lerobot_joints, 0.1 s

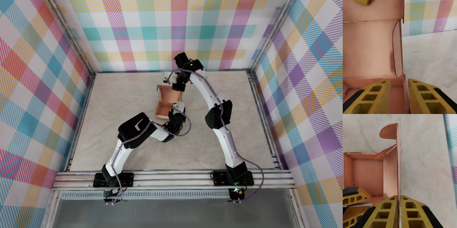R joints 28 142 153 -77 -12 -54, 478 -17 169, 24 38 -89, 97 -15 20, 1. L joints -52 127 60 51 -41 -9, 404 -42 72, 96 -17 -23, -19 -98 -4, 24. Camera -162 0 963, 50 0 -86, -1 -100 -1
{"right_j1.pos": 27.8, "right_j2.pos": 142.4, "right_j3.pos": 153.1, "right_j4.pos": -76.7, "right_j5.pos": -12.3, "right_j6.pos": -53.7, "right_grip.pos": 1, "left_j1.pos": -52.5, "left_j2.pos": 127.1, "left_j3.pos": 59.8, "left_j4.pos": 50.8, "left_j5.pos": -41.0, "left_j6.pos": -9.0, "left_grip.pos": 26}

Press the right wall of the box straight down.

{"right_j1.pos": 27.8, "right_j2.pos": 142.4, "right_j3.pos": 153.1, "right_j4.pos": -76.7, "right_j5.pos": -12.3, "right_j6.pos": -53.7, "right_grip.pos": 0, "left_j1.pos": -52.5, "left_j2.pos": 127.3, "left_j3.pos": 60.9, "left_j4.pos": 52.1, "left_j5.pos": -42.1, "left_j6.pos": -8.9, "left_grip.pos": 26}
